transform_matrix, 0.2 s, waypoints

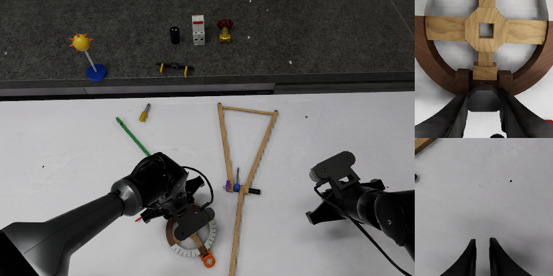R 258 -287 125, 42 2 -91, 36 -92 14, 8. L 272 41 30, -1 -4 -100, -52 85 -3, 28. Camera 91 -23 710, 48 -2 -88, -5 -100 0
right matrix: 0.834 0.362 0.417 0.258 0.388 -0.922 0.024 -0.287 0.393 0.141 -0.909 0.125; gripper: 0.008
left matrix: -0.851 -0.524 -0.008 0.272 -0.524 0.851 -0.036 0.041 0.026 -0.026 -0.999 0.030; gripper: 0.028

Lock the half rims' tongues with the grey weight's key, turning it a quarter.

right matrix: 0.833 0.363 0.417 0.258 0.388 -0.921 0.026 -0.287 0.394 0.141 -0.908 0.125
left matrix: -0.851 -0.525 -0.019 0.271 -0.524 0.851 -0.034 0.041 0.034 -0.019 -0.999 0.030; gripper: 0.043
